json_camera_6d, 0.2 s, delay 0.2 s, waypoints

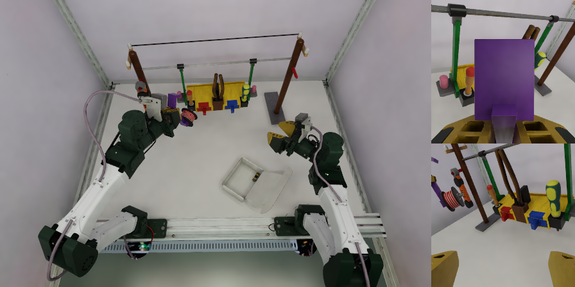R 205 -45 805, -73 -54 41, 67 -48 57, 68. L -134 -108 790, 52 -61 60, 85 28 -45, 12. Camera 950, -1 -50 -87
{"right": {"position": [0.205, -0.045, 0.805], "rotation": [0.114, -0.693, -0.712, 0.670, -0.476, 0.570], "gripper": 0.068}, "left": {"position": [-0.134, -0.108, 0.790], "rotation": [-0.106, -0.741, -0.664, 0.847, 0.283, -0.450], "gripper": 0.012}}

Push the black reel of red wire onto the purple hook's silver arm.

{"right": {"position": [0.254, -0.051, 0.826], "rotation": [0.032, -0.566, -0.824, 0.795, -0.485, 0.365], "gripper": 0.066}, "left": {"position": [-0.155, -0.141, 0.791], "rotation": [-0.081, -0.727, -0.682, 0.951, 0.148, -0.271], "gripper": 0.000}}
